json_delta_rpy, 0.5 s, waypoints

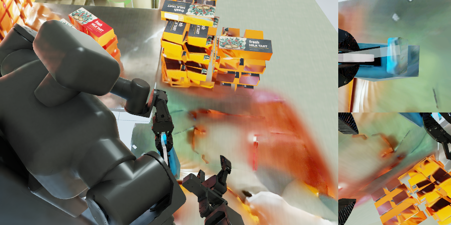R 349 -210 155, 70 57 -43, 65 -25 72, 105. L 266 -17 103, -27 -38 -89, 80 -60 0, 20. Camera -30 -362 1115, 37 39 -85, 73 -68 0

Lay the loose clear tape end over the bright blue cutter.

{"right": {"position": {"x": -0.1, "y": -0.2, "z": -0.5}, "rotation": {"roll": 0.0, "pitch": 0.0, "yaw": -0.3}}, "left": {"position": {"x": -1.4, "y": -1.5, "z": -10.0}, "rotation": {"roll": 0.1, "pitch": 0.1, "yaw": 0.0}, "grip": 0.00}}
